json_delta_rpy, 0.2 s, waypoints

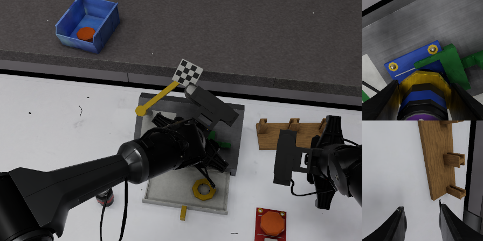R 429 -232 112, 57 1 -82, 82 1 57, 31. L 441 4 93, 58 0 -81, -38 -89 -27, 46. Camera 18 -46 758, 57 10 -81, 18 -98 0

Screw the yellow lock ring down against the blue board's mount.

{"right": {"position": {"x": 0.1, "y": -0.1, "z": 0.1}, "rotation": {"roll": 0.0, "pitch": -0.1, "yaw": 0.0}, "grip": 0.30}, "left": {"position": {"x": 0.1, "y": -0.2, "z": -0.9}, "rotation": {"roll": -0.3, "pitch": -0.1, "yaw": 1.0}, "grip": 0.36}}
